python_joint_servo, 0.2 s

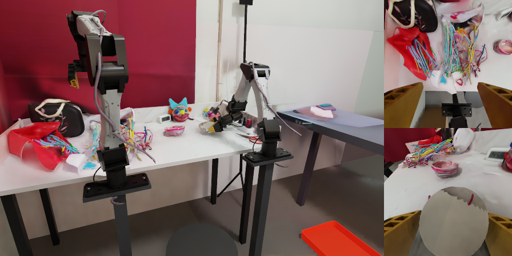R joints -9 124 64 -20 -67 -70, 386 -216 30, 22 90 -38, 95 -29 -14, 94. L joints 12 76 97 -83 6 12, 274 355 315, 47 1 -88, -1 -100 -1, 94. Camera -696 323 452, 87 -35 -33, -37 -93 1
right.servo_j([-0.165, 2.157, 1.109, -0.348, -1.165, -1.228])
right.gripper.move(0.094)
left.servo_j([0.215, 1.335, 1.689, -1.450, 0.097, 0.206])
left.gripper.move(0.094)

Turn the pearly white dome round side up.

right.gripper.move(0.089)
